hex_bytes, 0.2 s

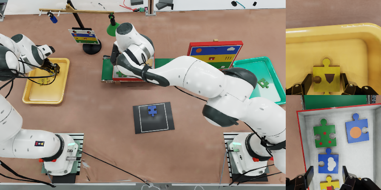R -89 908 478, 0 100 0, 11 0 99, 60. L -642 1027 531, 1 100 0, 99 -1 -10, 62. Camera 1042, -3 95 32, 100 3 0

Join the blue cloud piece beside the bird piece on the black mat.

8008008008008008005138008008008008008004FE
